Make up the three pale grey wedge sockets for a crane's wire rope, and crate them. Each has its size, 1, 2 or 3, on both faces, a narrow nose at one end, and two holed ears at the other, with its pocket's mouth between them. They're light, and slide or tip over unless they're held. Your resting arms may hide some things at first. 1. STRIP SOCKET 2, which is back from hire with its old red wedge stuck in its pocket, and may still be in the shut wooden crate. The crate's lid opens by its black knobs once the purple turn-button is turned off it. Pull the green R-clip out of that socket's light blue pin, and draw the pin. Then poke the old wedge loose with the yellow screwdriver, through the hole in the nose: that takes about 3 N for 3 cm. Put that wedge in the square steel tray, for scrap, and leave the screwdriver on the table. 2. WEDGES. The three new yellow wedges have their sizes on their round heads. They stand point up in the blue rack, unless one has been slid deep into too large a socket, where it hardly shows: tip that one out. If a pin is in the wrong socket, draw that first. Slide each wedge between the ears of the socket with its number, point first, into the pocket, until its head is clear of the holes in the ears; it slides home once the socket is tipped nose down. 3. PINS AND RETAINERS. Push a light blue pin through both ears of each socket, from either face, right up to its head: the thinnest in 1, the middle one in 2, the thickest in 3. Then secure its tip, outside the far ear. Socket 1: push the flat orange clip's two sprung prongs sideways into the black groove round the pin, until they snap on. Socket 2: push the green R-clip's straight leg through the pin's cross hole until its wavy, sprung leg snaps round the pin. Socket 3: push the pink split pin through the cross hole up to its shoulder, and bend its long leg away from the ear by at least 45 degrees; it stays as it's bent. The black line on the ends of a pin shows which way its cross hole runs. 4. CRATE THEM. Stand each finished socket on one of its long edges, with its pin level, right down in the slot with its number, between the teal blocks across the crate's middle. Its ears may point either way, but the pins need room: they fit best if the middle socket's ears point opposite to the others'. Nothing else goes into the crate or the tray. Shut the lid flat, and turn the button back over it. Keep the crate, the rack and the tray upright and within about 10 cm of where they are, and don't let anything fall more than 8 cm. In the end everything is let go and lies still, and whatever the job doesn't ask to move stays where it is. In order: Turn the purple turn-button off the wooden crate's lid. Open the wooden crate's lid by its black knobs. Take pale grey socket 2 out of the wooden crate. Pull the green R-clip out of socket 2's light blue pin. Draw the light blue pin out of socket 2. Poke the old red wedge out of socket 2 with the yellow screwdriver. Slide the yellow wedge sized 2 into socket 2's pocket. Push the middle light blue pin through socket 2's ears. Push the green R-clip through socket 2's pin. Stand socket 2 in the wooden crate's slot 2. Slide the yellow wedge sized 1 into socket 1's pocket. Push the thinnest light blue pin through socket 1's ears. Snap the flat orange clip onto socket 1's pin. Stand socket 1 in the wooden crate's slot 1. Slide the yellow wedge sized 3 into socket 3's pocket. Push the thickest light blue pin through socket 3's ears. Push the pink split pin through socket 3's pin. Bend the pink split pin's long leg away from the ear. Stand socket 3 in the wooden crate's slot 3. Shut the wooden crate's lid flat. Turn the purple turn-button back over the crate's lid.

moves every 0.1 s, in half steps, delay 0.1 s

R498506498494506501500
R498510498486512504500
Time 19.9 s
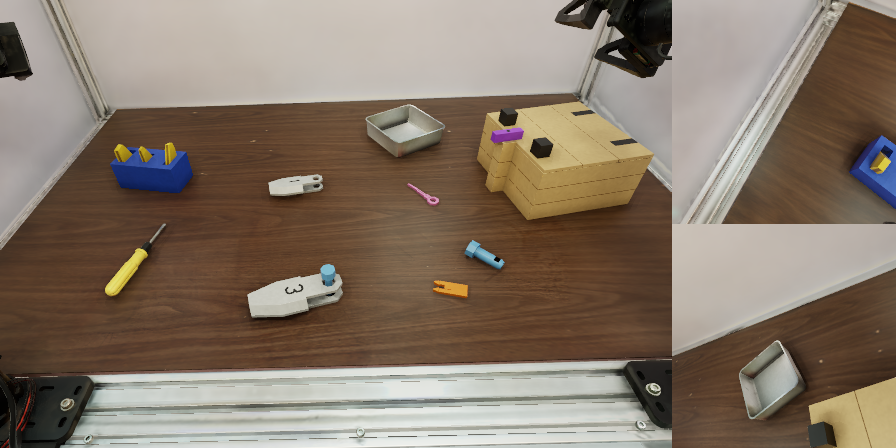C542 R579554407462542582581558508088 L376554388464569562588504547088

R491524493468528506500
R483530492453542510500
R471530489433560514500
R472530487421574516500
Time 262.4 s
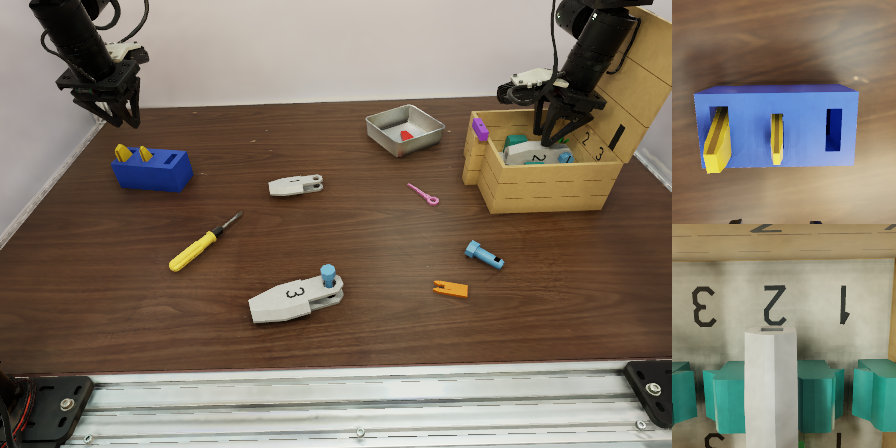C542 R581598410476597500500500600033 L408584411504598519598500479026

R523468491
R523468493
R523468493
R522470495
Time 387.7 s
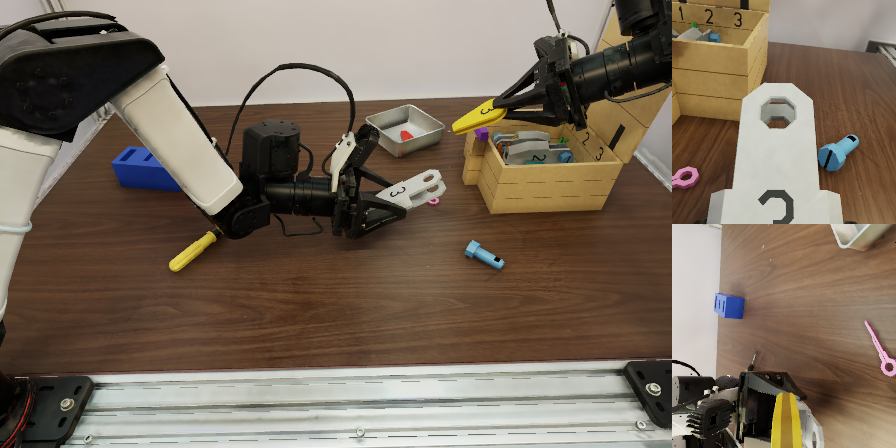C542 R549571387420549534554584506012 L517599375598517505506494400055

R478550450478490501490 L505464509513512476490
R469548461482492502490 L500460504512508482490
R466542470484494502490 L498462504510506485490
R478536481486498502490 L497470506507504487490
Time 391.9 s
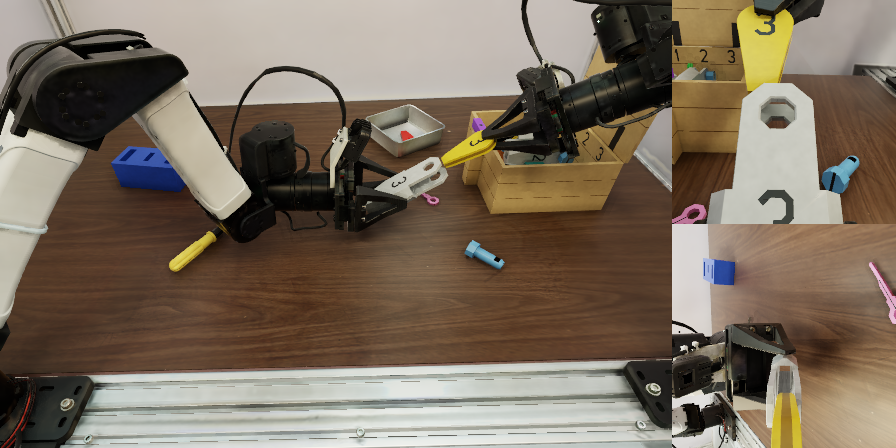C542 R543577378418552524554584502012 L518595376600506500500500400055

R487502492500496498490
R491502493
R493502495500498498490
R496500497
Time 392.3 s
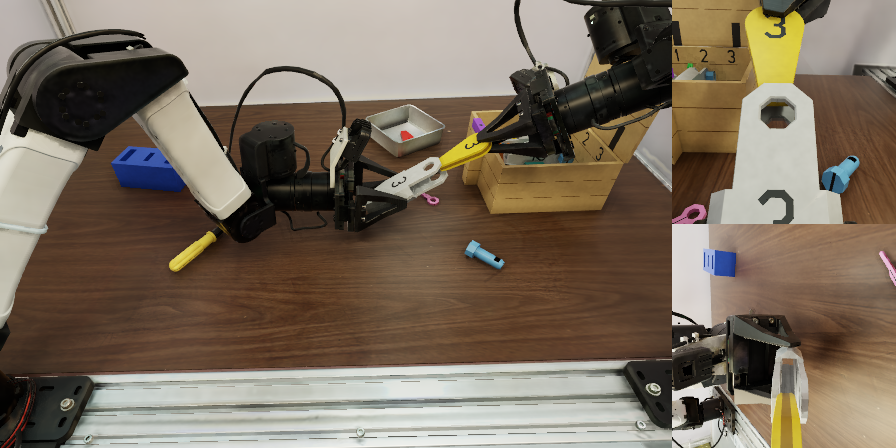C542 R541577376417552522554584504012 L518595376600506500500500400055

R496500498
hold
hold
hold
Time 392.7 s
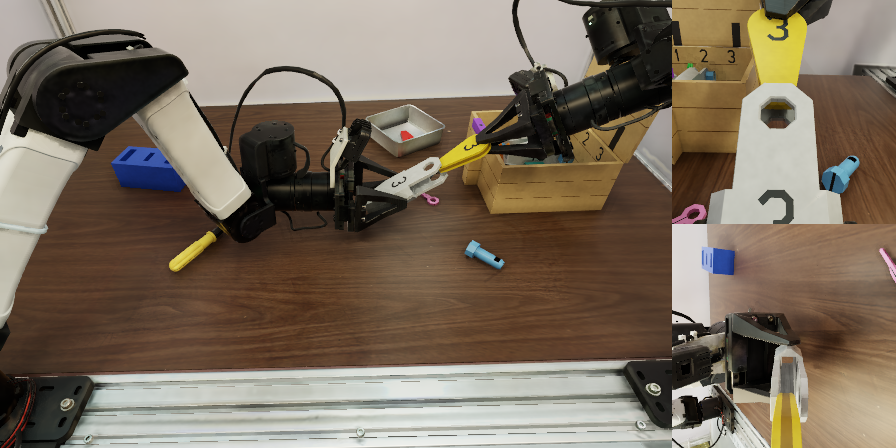C542 R541577376418552521554584504012 L518595376600506500500500400055

R492504499502502500490
R488510497500506500490
R480516498500508502490
R476520499500510504490
R474520505500510504490
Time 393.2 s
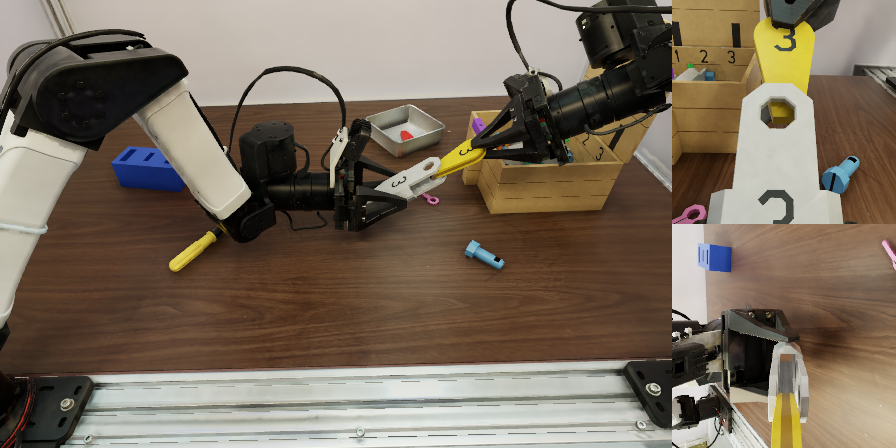C542 R539579374418553521555583503012 L518595376600505500500500400055

R475518511502510502490
R484514516502510502490
R484514516502508502490
R484516516502506504490
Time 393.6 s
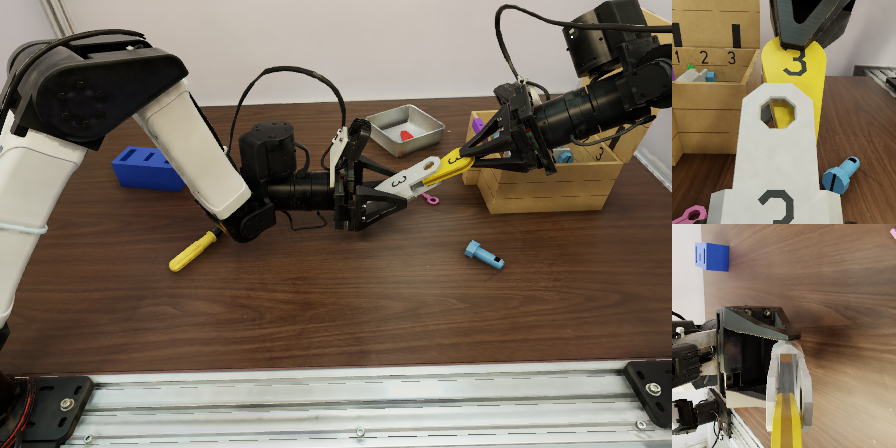C542 R535581373418553522555583502012 L518595376600505500500500400055

R480516515502506504490
R484516514502506504490
R484514514502506504490
R484516514
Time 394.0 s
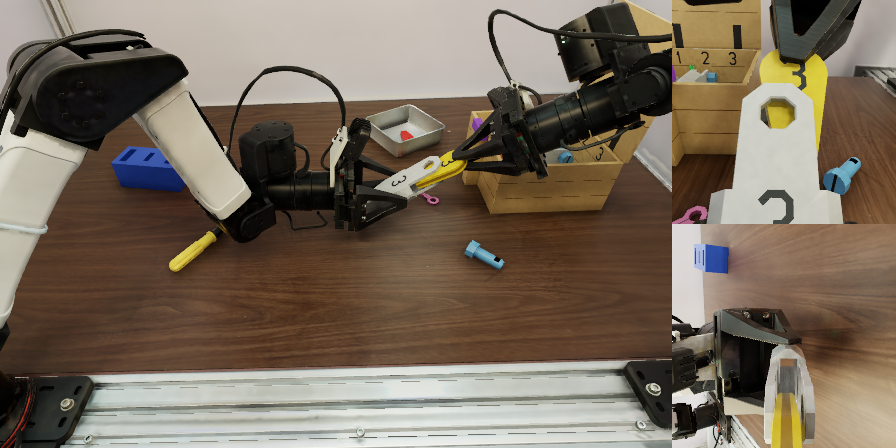C542 R533582374419553523555583502012 L518594376600505500500500400055

R482516514
R486514514
R492510513
R495506513
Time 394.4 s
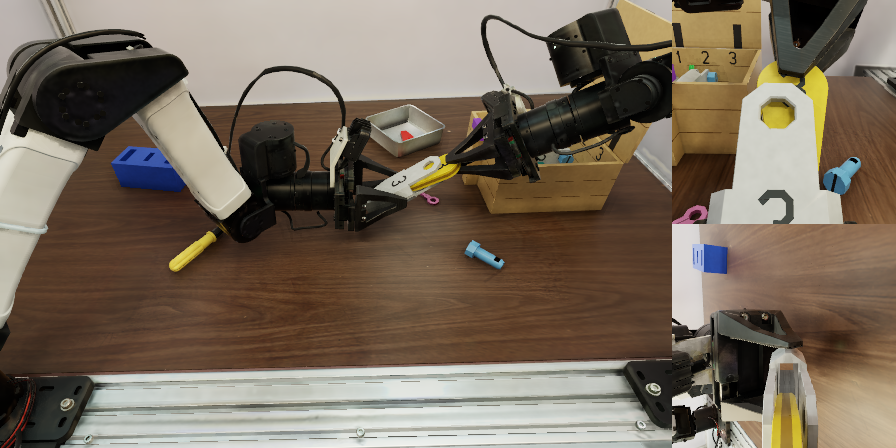C542 R531583374419553523555583502012 L518595376600505500500500400055

R495506513
R495506513
R495506513
R497506512
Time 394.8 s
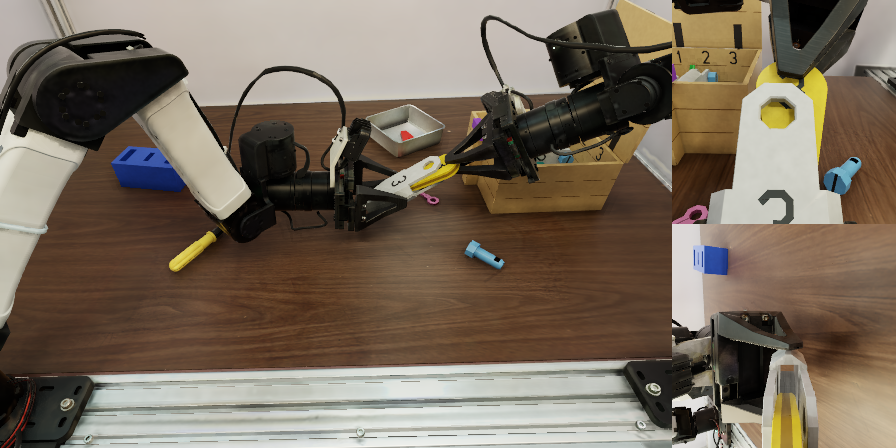C542 R531584374418553524555584502012 L518595377600505500500500400055

R499504510
R501500506
R500498504
hold
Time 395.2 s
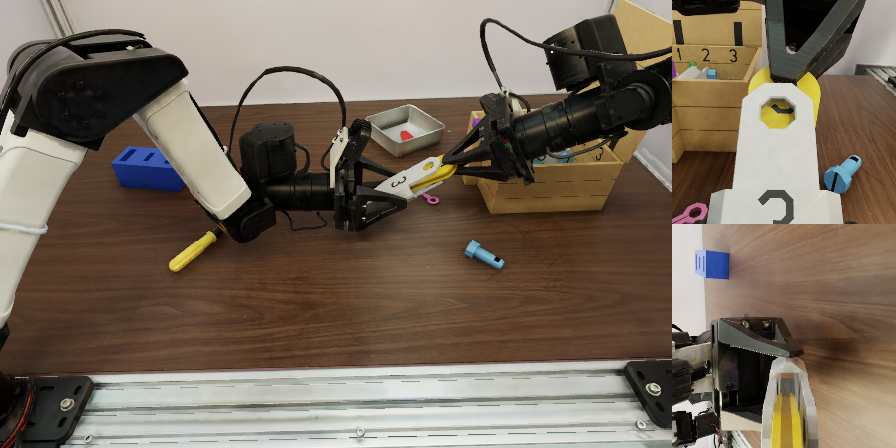C542 R531584375418552525554584502012 L518595377600506501501499400055

hold
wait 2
R500500500500500500516
R500500500500500500516
R500498500500500500514
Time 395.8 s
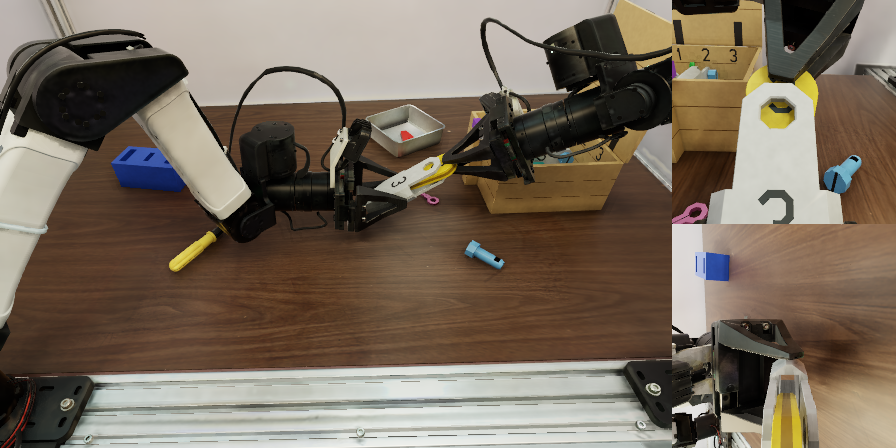C542 R531584376418551526553584502019 L518595377600506501501499400055

R503506496 L502496498
R503508494494500497500 L502494500
R503508494494500497500 L502494500
R509506493494500497500 L500492502
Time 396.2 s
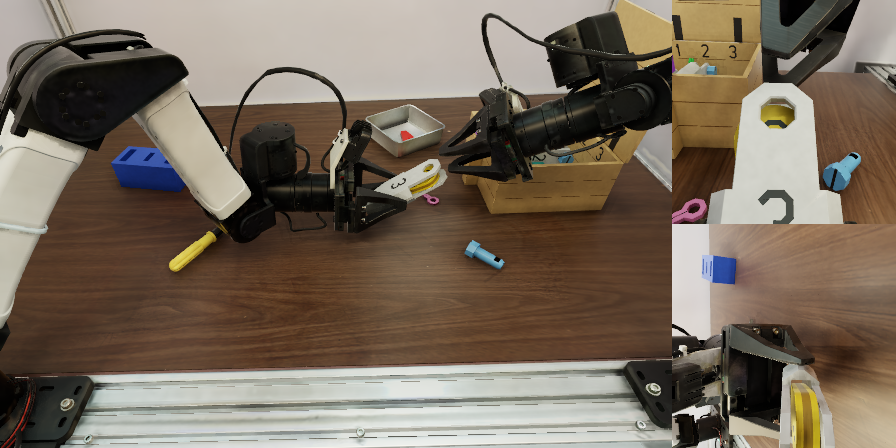C542 R530583376418550527553585504026 L518596376600507500501499400055

R513504492494500497500 L500492502
R529494486494498497500 L500492500
R544482481496498497500 L502492500
R555472475499492492514 L496490498
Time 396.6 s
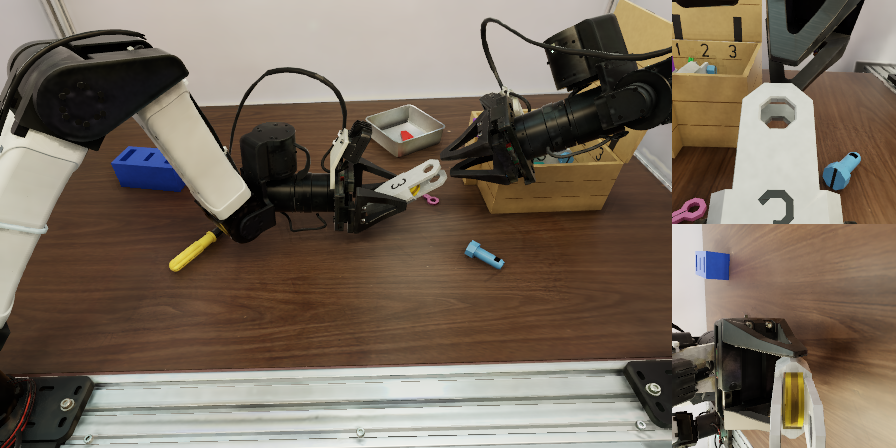C542 R532584375418552525554584501026 L518596376600507500501498400055

R559468473503486488514 L489490495
R545486470503474473510 L466484484
R531500470503464461500 L444474472
R516518466505448445500 L413454460505502495490
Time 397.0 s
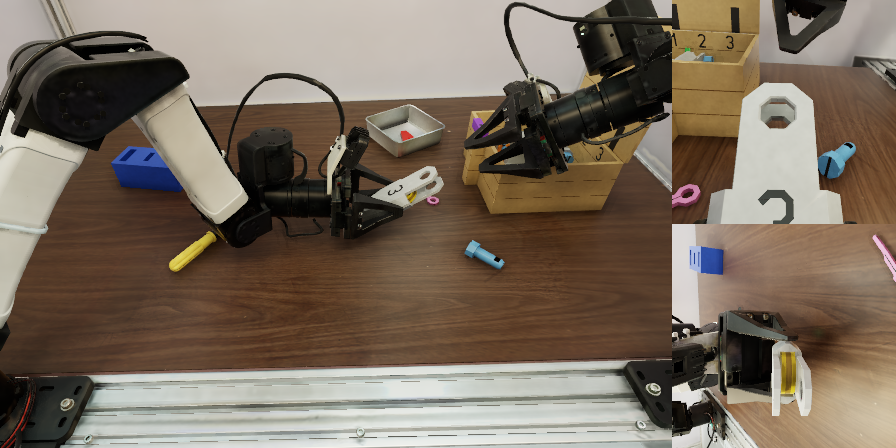C542 R539579373421556523559581504040 L515599374600510500501496400055

R514540462504438431500 L392418459511502491490
R511558454504426415500 L376392459516502484490
R516562450505420407500 L370388455520502481490
R524558449506416401500 L361408452520506483490
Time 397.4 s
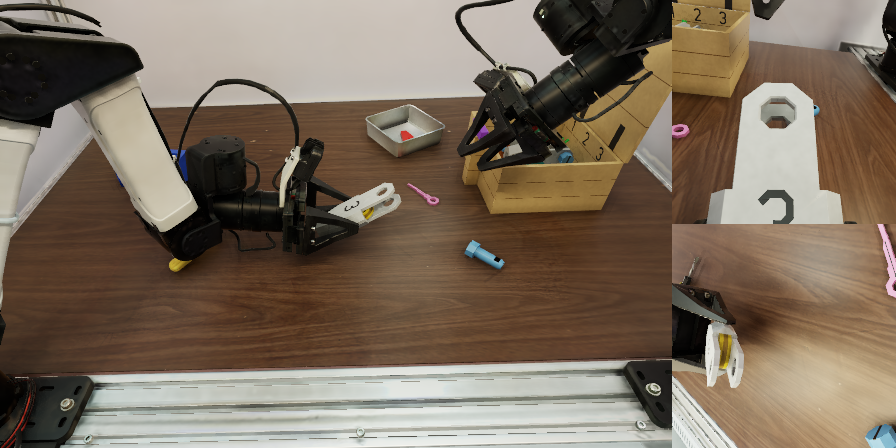C542 R537582371435576506574561527040 L498597367599513501502492400055

R532556452506416397500 L355430451517508488490
R539550455506420399500 L374454475515508490490
R544546460506422401500 L397472496515506492490
R547534468506436417500 L459494527513508494490
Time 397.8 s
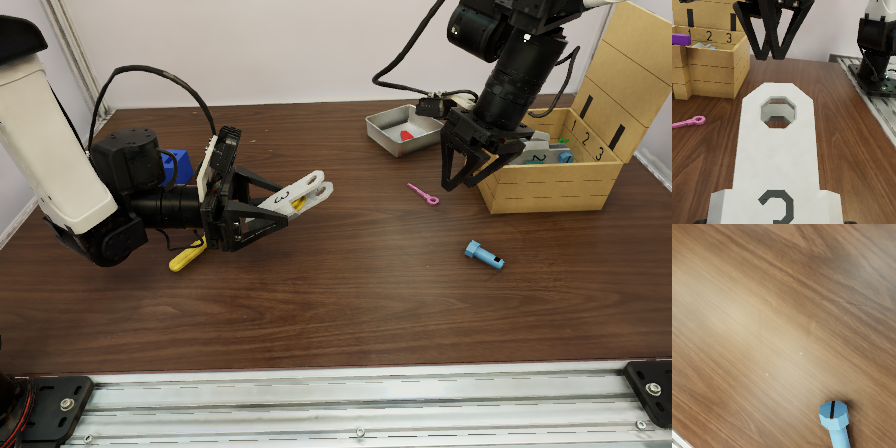C542 R533589366473596493576526560040 L476589363600509503504494400055

R544524477504448431500 L503516544512508497490
R546510484502466451500 L547530557508510497490
R541502491500480466500 L567536572508506497490
R537496493499488476500 L563524557506504497490
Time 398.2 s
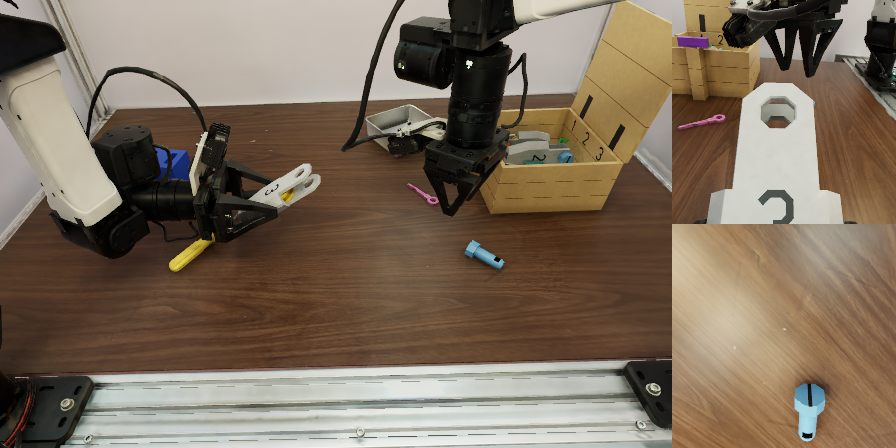C542 R534594363501600493564505577040 L475592370600507502502496400055

R530496494498492480500 L551512542506502497490
R526496495496492484500 L527502525
R521496493496494486500 L514500518
R519498494495494489500 L508500513
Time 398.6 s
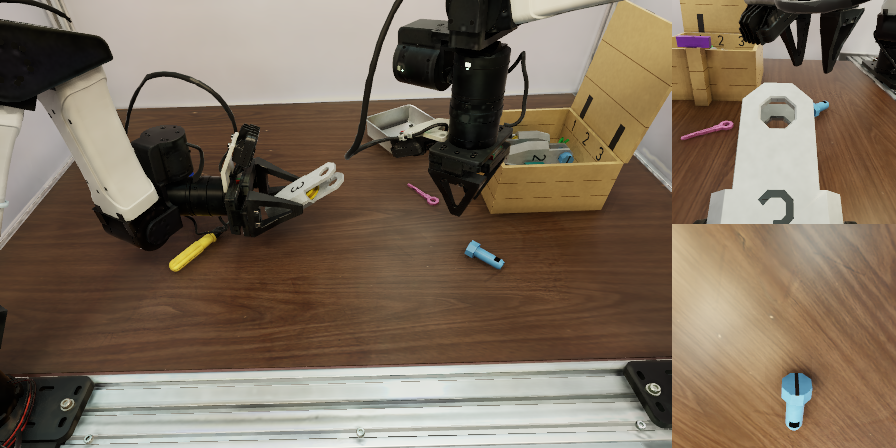C542 R536594363506600494562501579040 L482595375600506499500499400055

R515500494495496491500 L507500511
R509500495497498494500 L507500511
R506500497 L507498511
L507498509
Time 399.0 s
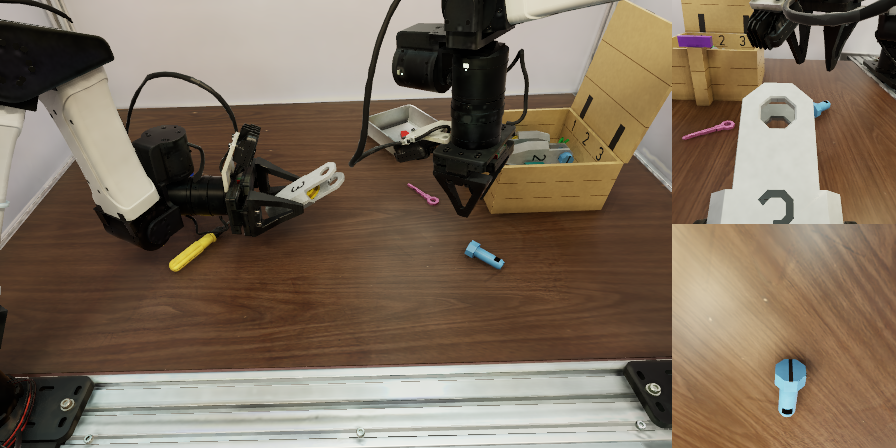C542 R539593362511599493560499580040 L482595376600506500500499400055

L505500505
L502502502
L500504500
L500504500
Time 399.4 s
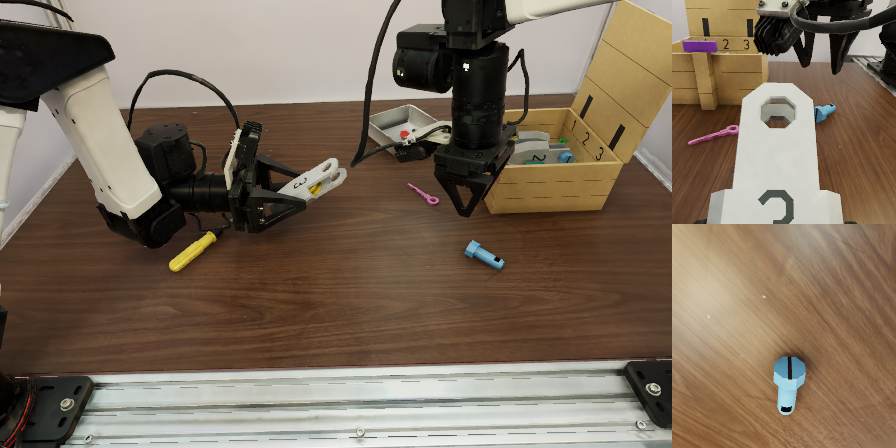C542 R539593362511599493560499580040 L483594377600505501501500400055

L500504500
hold
hold
hold
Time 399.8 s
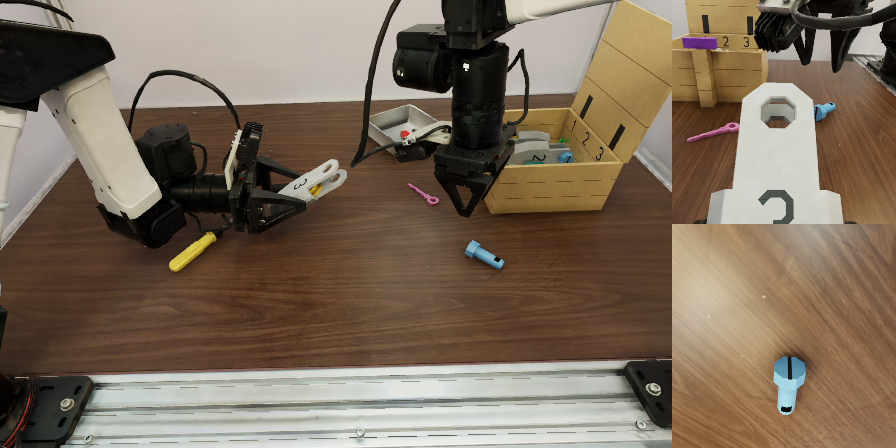C542 R539593362511599493560499580040 L483595377600506501501499400055

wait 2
R502512500500502502500
R504524500500504502500
R506552501500508502500
R507574505502512504500
R509584505502512504500
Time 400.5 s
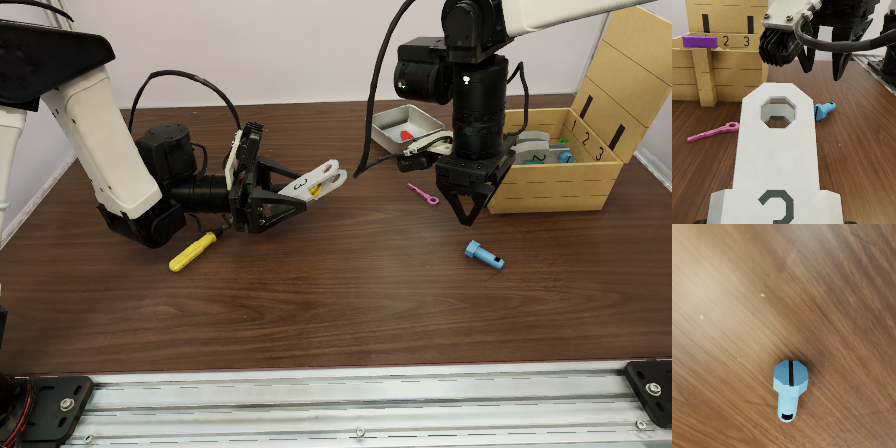C542 R540598361512599491560499580040 L483595377600506501501499400055

R509588505502512504500
R501574510503510506500
R497564512503510506500
R495548513502508504500
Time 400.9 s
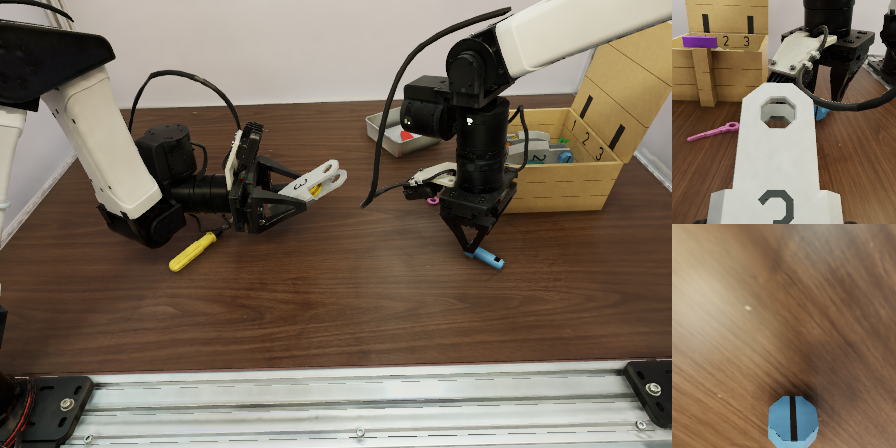C542 R542609360512599492562499579040 L483595377600506501501499400055

R497538510500508502500
R499528506500508500500
R500524504498506500500
R504520502498506498500
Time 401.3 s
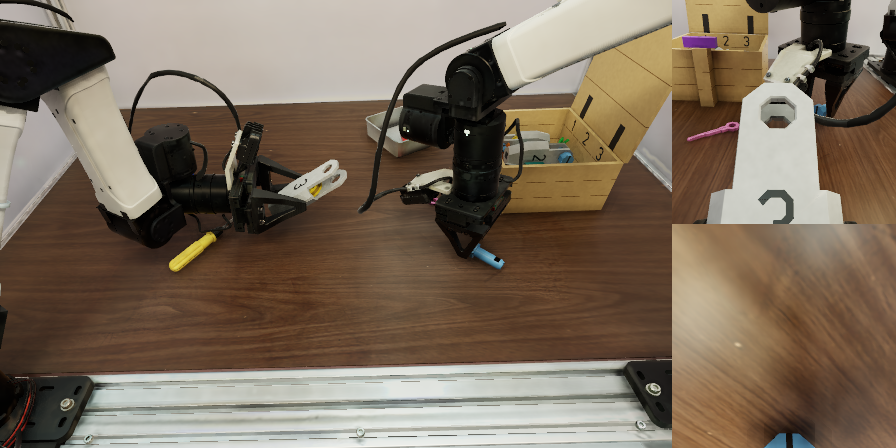C542 R541612361510599494562499578040 L483595377600506501501499400055

R506520499496506498500
R508518499496506497500
R508518499496506497500
R508516499496506497500
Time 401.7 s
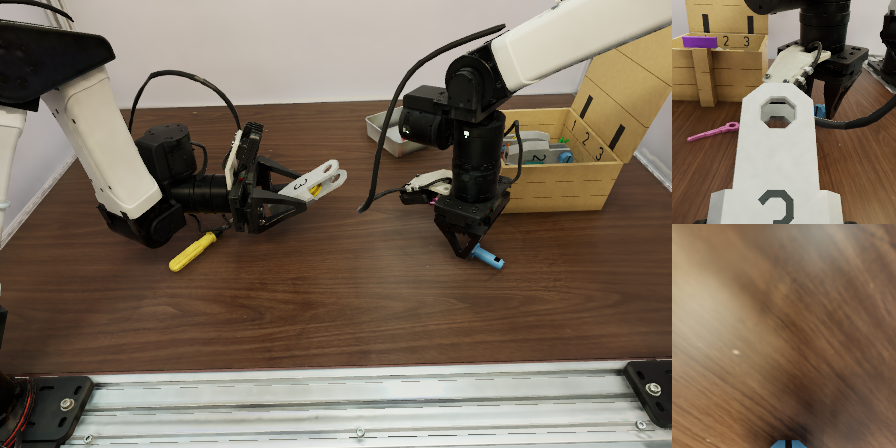C542 R541613361510599494563499578040 L483595377600506501501499400055

R504510500
hold
hold
hold
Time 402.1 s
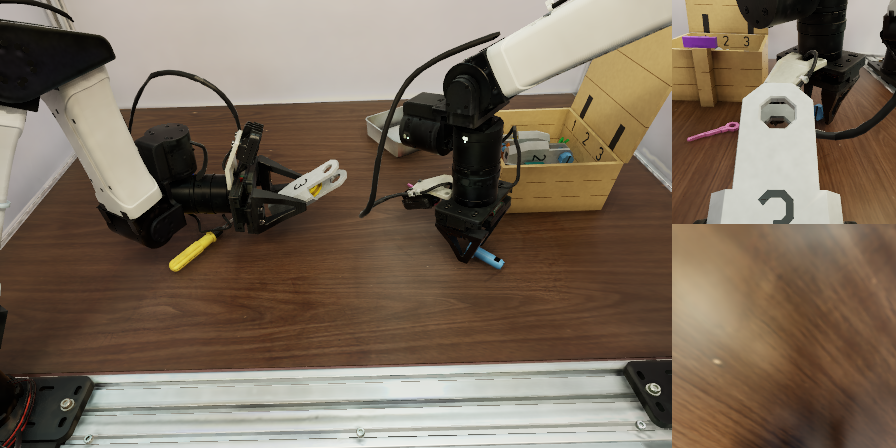C542 R542615361511599492564499576040 L483595377600506501501499400055

hold
R500500500500500502460
R500498500500500502460
R500498500500500500476
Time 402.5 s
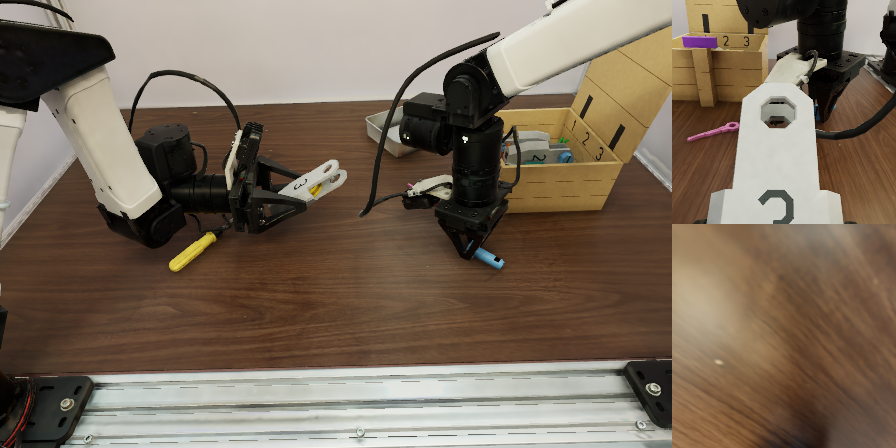C542 R542615361511599492565499576023 L483595377600506501501499400055

R500498500500500500478
R500498500500498500478
R500498500500498500478
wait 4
R500490500 L498502500500496504490
R500482500 L498506502499494506490
R498458502502500502490 L495514507494482517490
R496436502 L489518507491472527490
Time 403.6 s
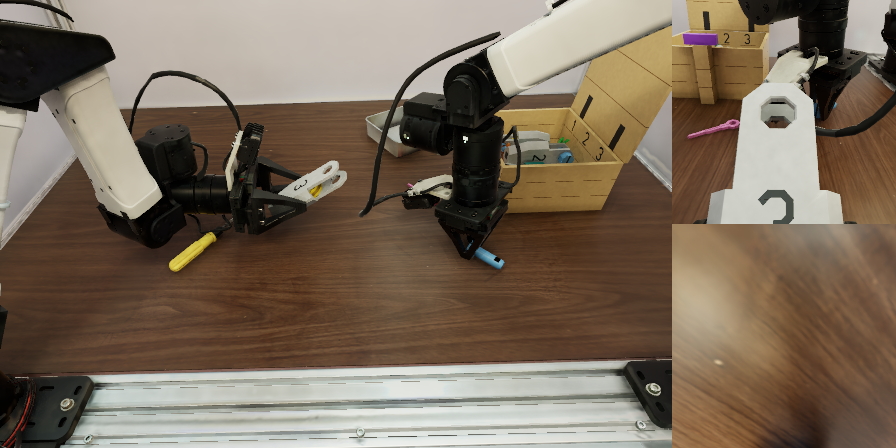C542 R542615361511599491565499576022 L483596377600507502502498400055

R471412514516502512490 L483520508489458540490
R447392527531506524490 L477518507488450550490
R411388543553510542490 L473524509487444556490
R380390555571516554490 L467538510483442560490
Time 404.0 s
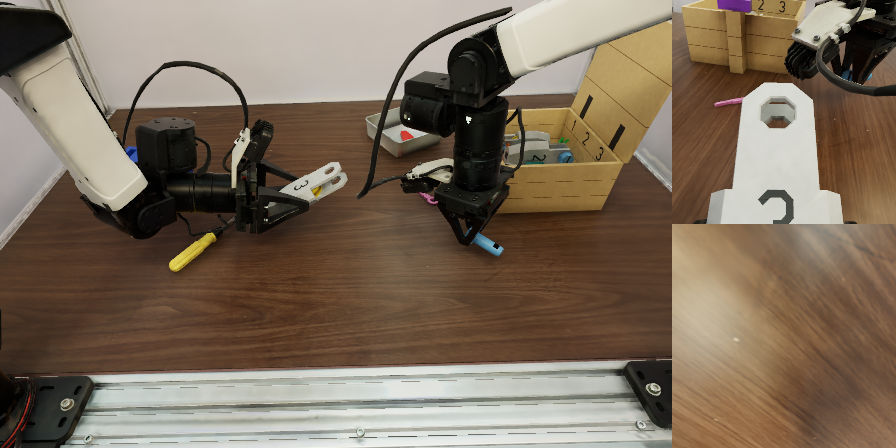C542 R539607362506600496566499575022 L482596379596523518520495402055

R351396568586518564490 L465546508484448554490
R342402577593522571490 L462548505484454548490
R349408581591526574490 L464540504488464538490
R351402584592528576490 L470524504493472529490
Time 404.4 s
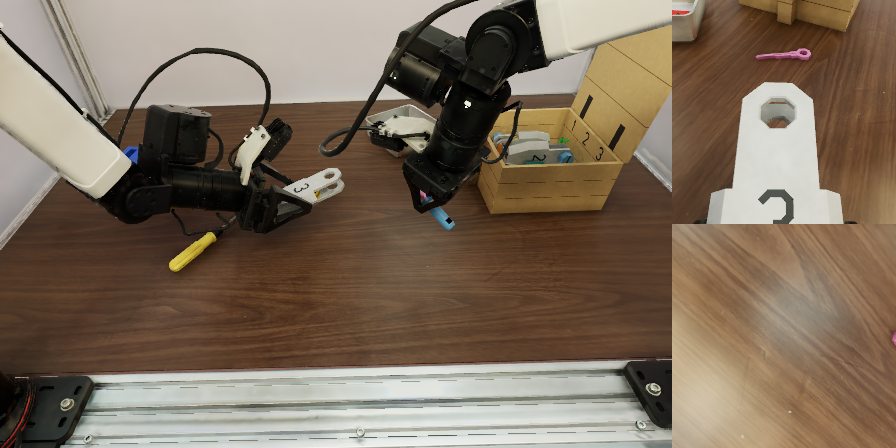C542 R521596367482594529570491571022 L480601380582545535542496409055

R361396583585526572490 L478504505498482516490
R372390576581524571490 L489490505501488506490
R395400565568522562490 L495480507504494500490
R414420555557520552490 L499474506506496497490
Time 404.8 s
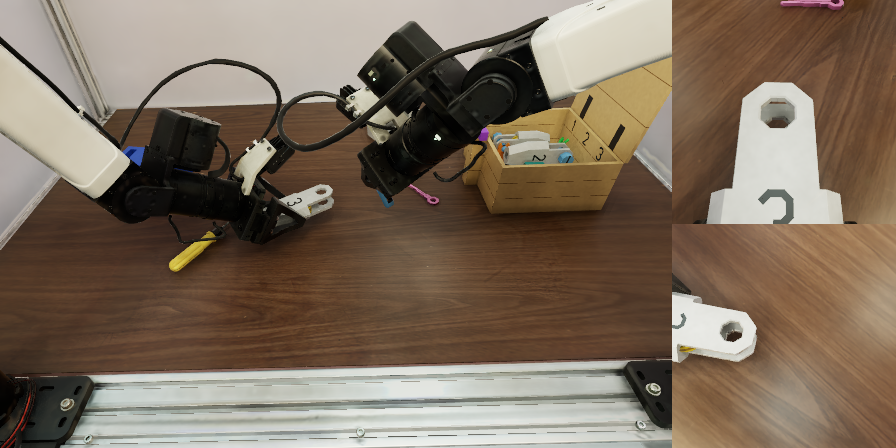C542 R504587375463571560577487562022 L477606380573556540549498413055

R435438542545516541490 L502470504505498495490
R446444533537514536490 L502472504505498495490
R453444526534512532490 L504480502503500496490
R455446524532510530490 L502492500
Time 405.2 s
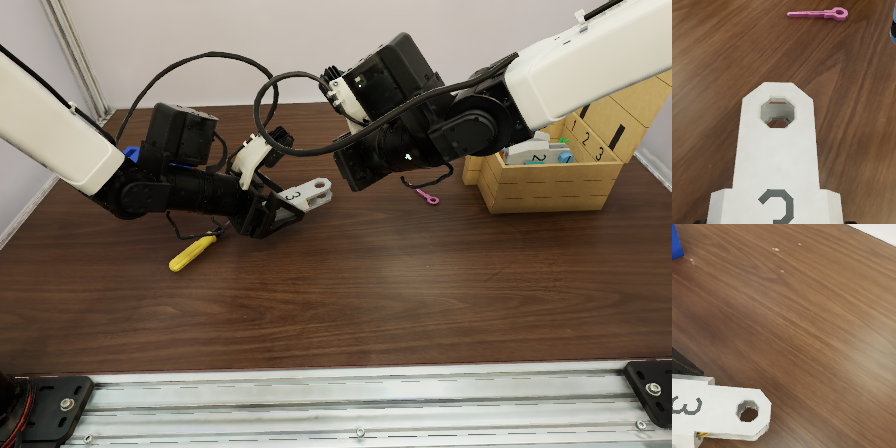C542 R495583380457553573582489556022 L477603380573554542551499414055

R456448521532510528490
R458450519531508526490
R460448517531508526490
R460446517531508526490
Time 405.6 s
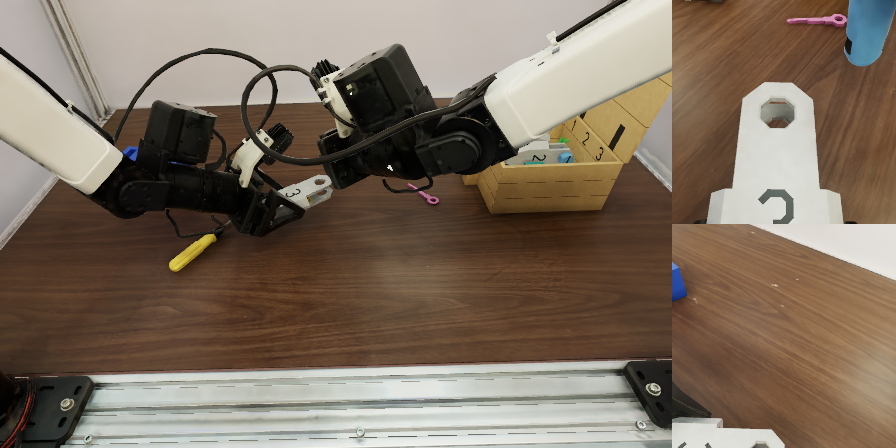C542 R490581383456542579584490553022 L477602380573554542551499414055

R461446515529508527490
R463448514527508525490
R471460512523506523490
R475468511521506522490
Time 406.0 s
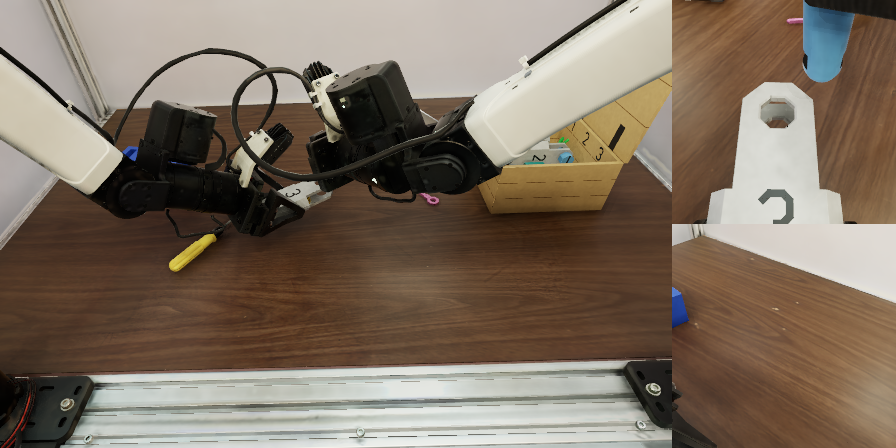C542 R487581385455534583586490551022 L477602380573554542551499414055

R481482508519504520490
R487498506516504516490
R490502503514504514490
R494498501512504513490
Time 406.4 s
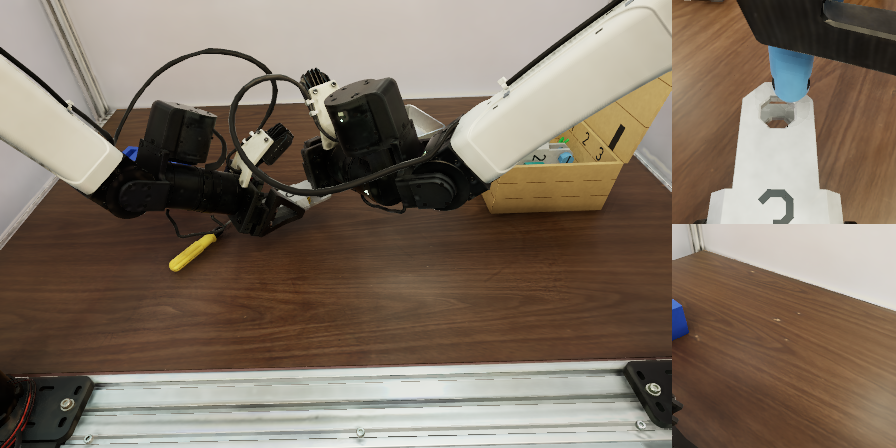C542 R485583386454529584586492550022 L477602380573554542551499414055

R494484501510504513490
R494472501510504513490
R494472501509504511490
R494474499509504511490
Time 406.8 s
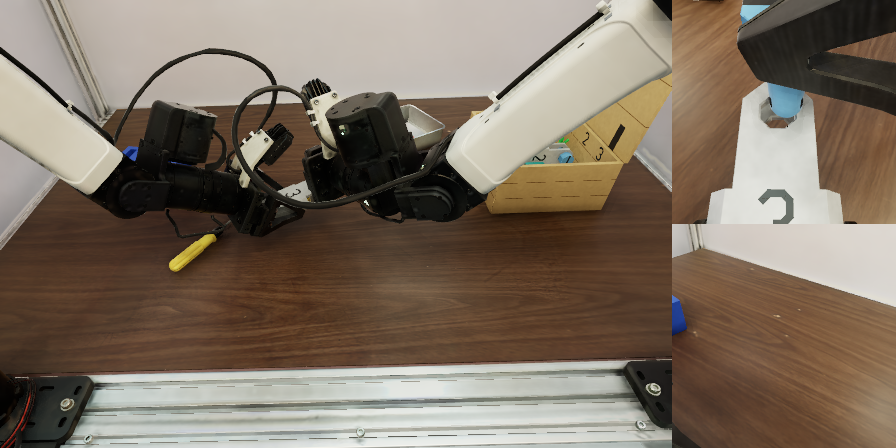C542 R485585386454528585587492549022 L477602380573554542551499414055

R494474499509502511490
R494476499509502509490
R494480499507502509490
R496486498505502505490
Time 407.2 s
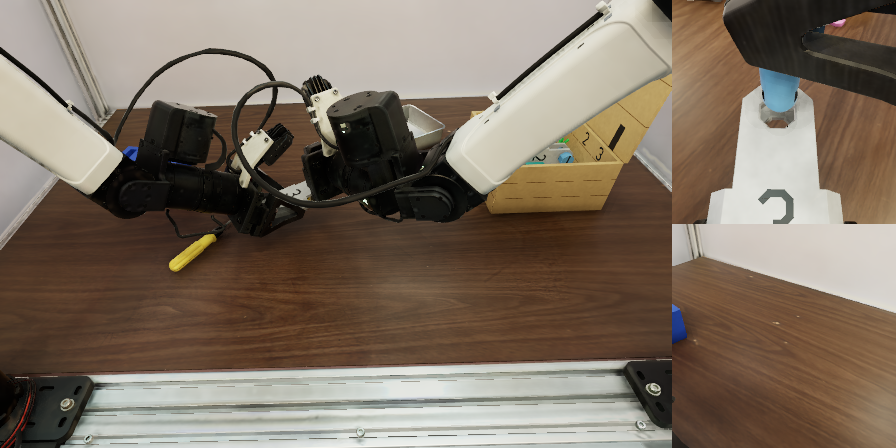C542 R485584386454525585587493549022 L477602380573554542550499414055

R498492498
hold
hold
hold
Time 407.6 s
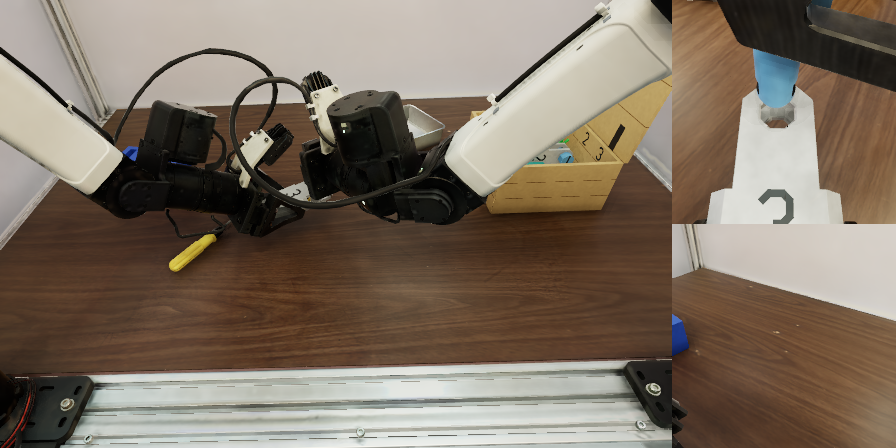C542 R484582386455522586588494548022 L477602380573554542550499414055

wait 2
R500508500
R500514500500500496490
R500520500
R500524500497500494490
R500520500
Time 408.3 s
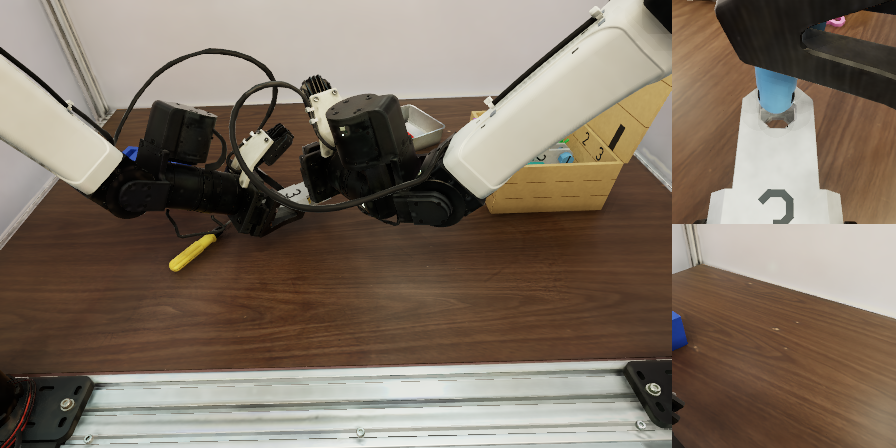C542 R484584386455523586588493548022 L477602380573554542550499414055

R500516500
R500518502498500496490
R500518502
R500514502
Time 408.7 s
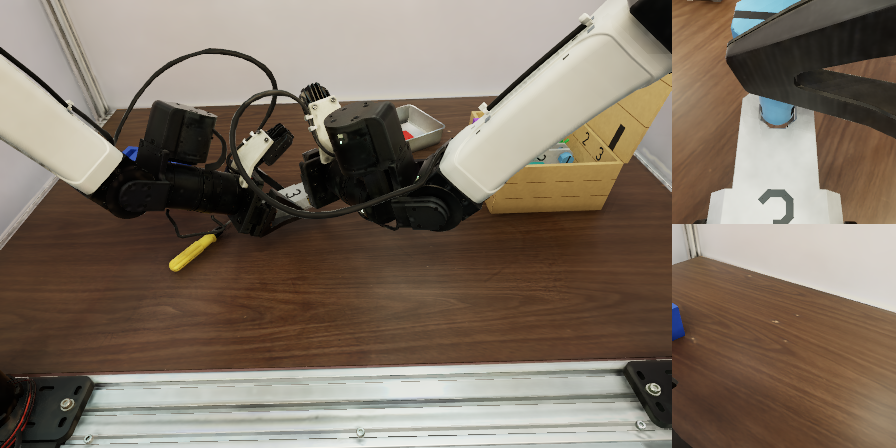C542 R484586386455525586587492548022 L477602380573554542550499414055

R500508502
hold
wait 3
R500508502
R502514502498498502490
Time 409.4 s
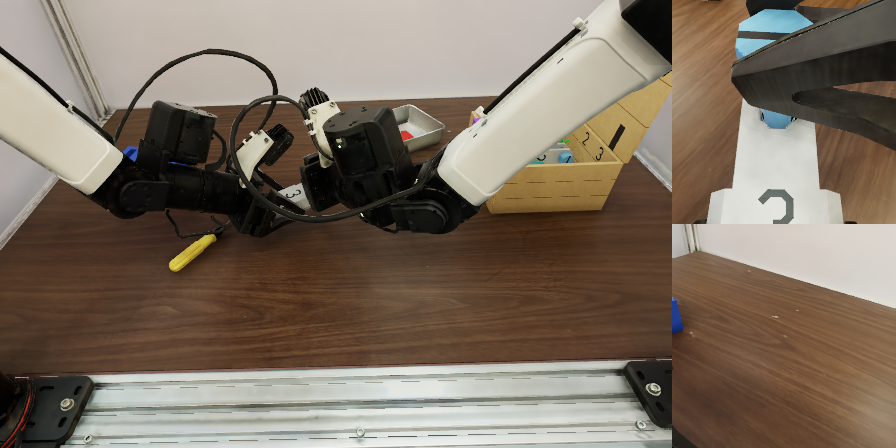C542 R484588386456525586587491548022 L477602380573554542550499414055

R502520504498496502490
R504522503498494502490
R502520504498494504490
R500520502496494502490
